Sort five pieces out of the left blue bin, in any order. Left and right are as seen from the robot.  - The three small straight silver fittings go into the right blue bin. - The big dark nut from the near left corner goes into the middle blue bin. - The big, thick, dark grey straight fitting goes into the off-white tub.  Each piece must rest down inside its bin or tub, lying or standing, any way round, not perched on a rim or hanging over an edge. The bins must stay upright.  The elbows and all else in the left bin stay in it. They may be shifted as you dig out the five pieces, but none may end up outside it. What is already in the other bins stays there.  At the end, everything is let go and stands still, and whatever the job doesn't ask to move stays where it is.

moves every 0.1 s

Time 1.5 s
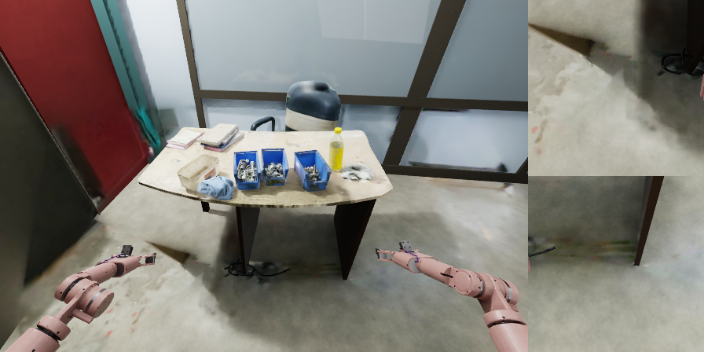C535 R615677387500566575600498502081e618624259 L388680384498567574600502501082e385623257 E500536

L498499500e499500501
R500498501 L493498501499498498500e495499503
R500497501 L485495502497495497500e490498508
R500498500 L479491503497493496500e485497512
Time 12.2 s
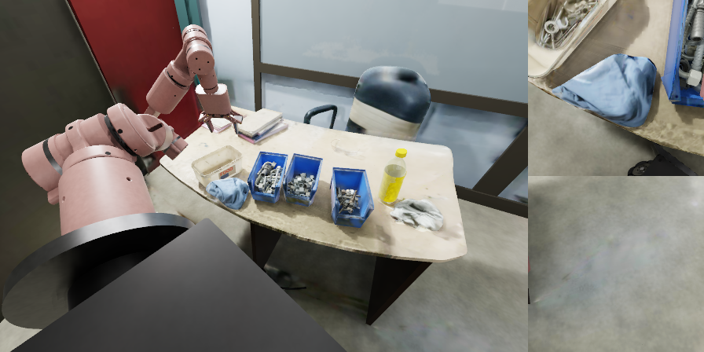C542 R685681257552566553572498431081e597628164 L465610424505594534599499487082e422580387 E544542

B519494487
B519494487
B519494487
B519494487
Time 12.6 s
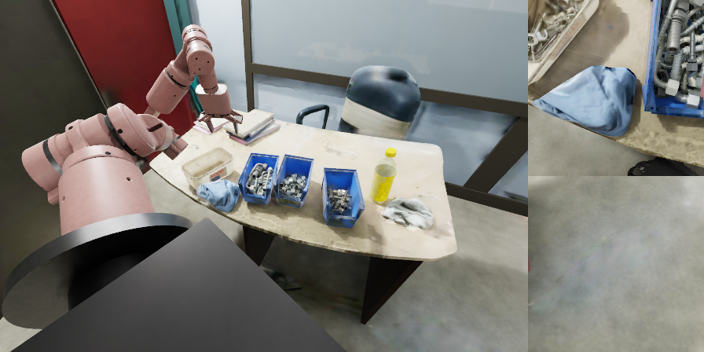C542 R685681262552566553572498431081e597627169 L465609428505594534599499488082e422580391 E544542

B519494487
B520494487
B520494487
B520494487
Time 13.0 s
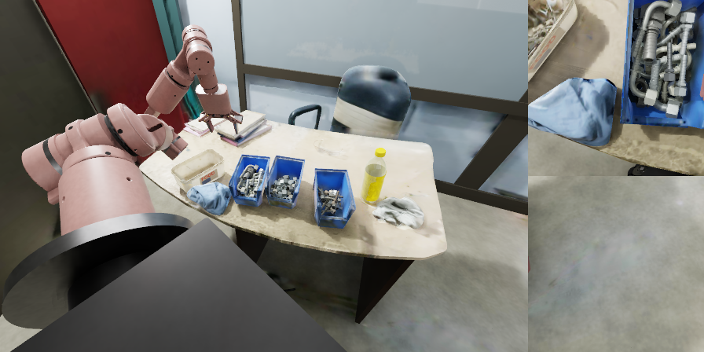C542 R682681258553566553572498431081e593627166 L464609427505594534599499487082e420580390 E544542

B519494488
B519494488
B519494487
B519494487
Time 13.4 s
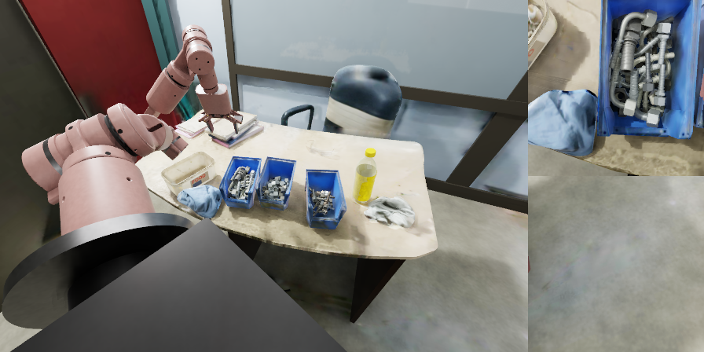C542 R685681260553566553572498431081e596628168 L466610428505594534599499487082e422580391 E544542

B519494487
B519494487
B519495487
B519495487
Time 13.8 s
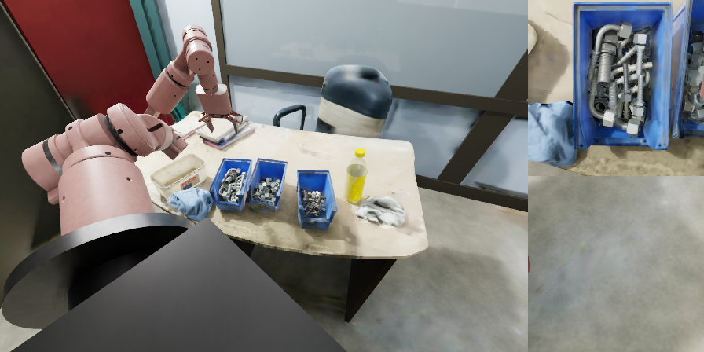C541 R690678261553566553572498431081e601625168 L471607429505594534599499487082e427577391 E544542

B515496491
B510497494
B505498497
hold
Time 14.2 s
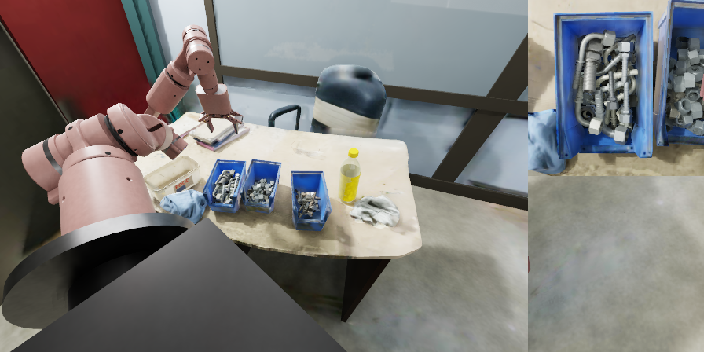C542 R684681261553566553572498430081e595628169 L466610430505594534599499487082e422580392 E544542

hold
hold
hold
L500510495498500500460
L500520490495501499460
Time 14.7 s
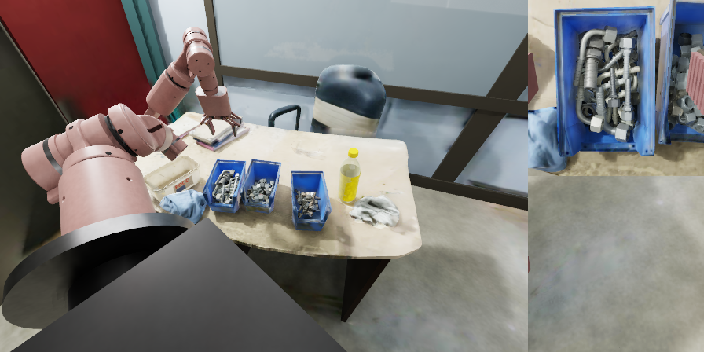C542 R684681261553566553572498430081e595628169 L465612428505595532599499486062e421582391 E544542

L499534482491501497460
L498544477488501496475e482524482
L497550474487501496491e479525477
L493555472486501497500
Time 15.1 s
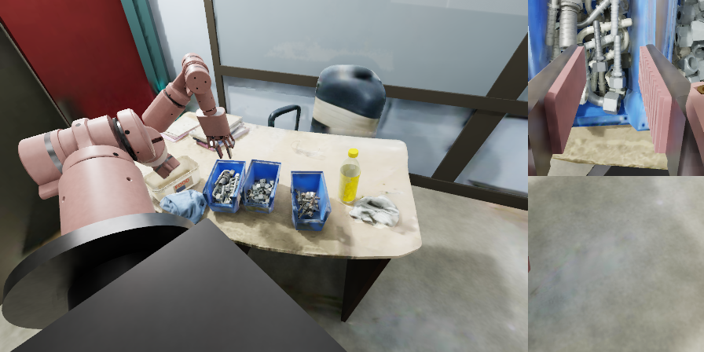C542 R684681261553566553572498430081e595628169 L465631419511598515598491485028e416592384 E544542

L496549474487502496500
L497542477488501496500
L497530483492500498500
L498519489495500499500
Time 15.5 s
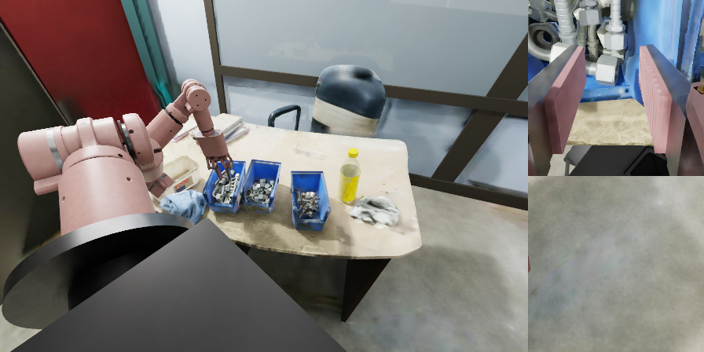C542 R684681261553566553572498430081e595628169 L464647410516599500598484485028e412601375 E544542

L499509495
L500502499
hold
hold
L502511500
